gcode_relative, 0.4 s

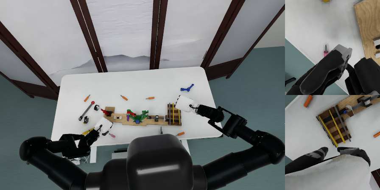R 384 -240 202, 11 -4 -99, 56 83 3, 18, tips -18 142 184, -14 178 189, -25 143 149, -46 148 144, -68 151 138. L 324 211 55, -13 -25 -96, 86 -51 1, 22, tips 44 120 189, 45 182 194, 49 130 149, 69 135 140, 89 138 130. Camera -7 12 1143, 47 -3 -88, -7 -100 0

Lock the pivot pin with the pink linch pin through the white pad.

T1 G91 G1 X3.3 Y-46.7 Z6.9 A0.6 B1.0 C-4.0 S24.8
T2 G91 G1 X0.1 Y1.4 Z-0.7 A0.7 B0.0 C-0.4 S28.0
